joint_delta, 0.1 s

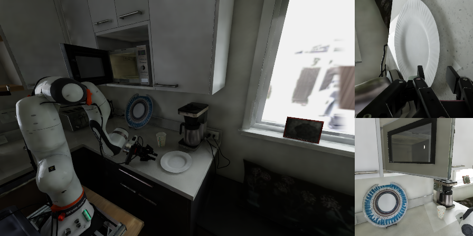R joints -21 3 21 -154 -106 125 65, 451 -168 51, 41 -79 -45, -20 40 -89, 37. Camera -152 -677 648, 82 44 -36, 47 -89 -2

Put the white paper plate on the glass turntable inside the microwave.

R497509498505492499502499
